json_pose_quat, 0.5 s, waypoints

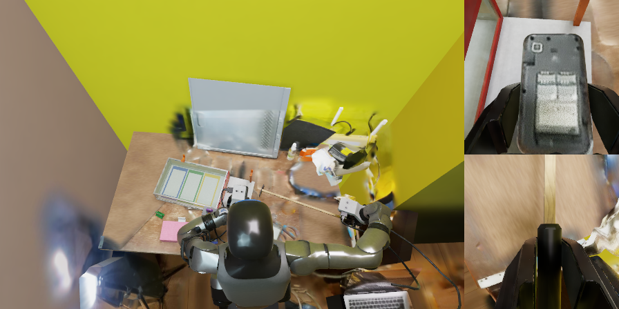R 159 -373 111, 15 31 -94, 90 -44 0, 18. L 288 22 42, 69 -14 -71, -20 -98 0, 56. Camera -143 41 1156, 50 1 -87, -3 -100 -2
{"right": {"position": [0.159, -0.373, 0.111], "rotation": [0.093, -0.835, -0.523, -0.146], "gripper": 0.018}, "left": {"position": [0.288, 0.022, 0.042], "rotation": [0.037, 0.919, -0.095, 0.380], "gripper": 0.056}}

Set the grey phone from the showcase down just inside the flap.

{"right": {"position": [0.160, -0.373, 0.110], "rotation": [0.092, -0.835, -0.522, -0.147], "gripper": 0.000}, "left": {"position": [0.286, 0.021, 0.032], "rotation": [0.039, 0.919, -0.096, 0.381], "gripper": 0.015}}
